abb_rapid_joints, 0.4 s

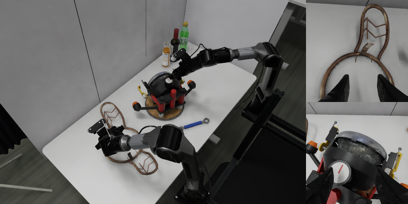R joints 47 102 -92 -30 56 53, 380 -29 256, 65 12 -75, 9 -99 -8, 57. L joints 25 105 -66 -57 46 72, 423 369 133, 54 -39 -75, -22 -92 32, 38. Camera -79 637 1054, 41 -46 -79, -74 -67 0
T_ROB_R: MoveAbsJ [46.7,102.5,-91.7,-29.9,55.8,53.4], vmax, fine, tool0;
T_ROB_R: g_MoveTo 57.0;
T_ROB_L: MoveAbsJ [24.7,105.1,-66.3,-56.9,45.9,72.0], vmax, fine, tool0;
T_ROB_L: g_MoveTo 37.7;

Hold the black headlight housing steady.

T_ROB_R: MoveAbsJ [36.8,100.1,-90.8,-11.0,53.2,32.2], vmax, fine, tool0;
T_ROB_R: g_MoveTo 51.2;
T_ROB_L: MoveAbsJ [14.9,96.7,-63.8,-47.6,41.4,57.2], vmax, fine, tool0;
T_ROB_L: g_MoveTo 45.4;
